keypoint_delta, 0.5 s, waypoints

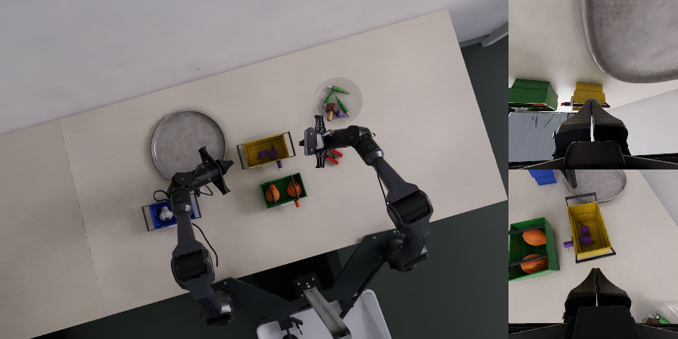R 165 1391 138, -59 81 -2, -2 1 100, 0. L -81 1403 70, 61 72 33, -49 2 87, 0. Camera 1481, 0 100 4, 100 0 0

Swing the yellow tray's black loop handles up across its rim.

R503499503499500504499500504 L498498502498501504498501504
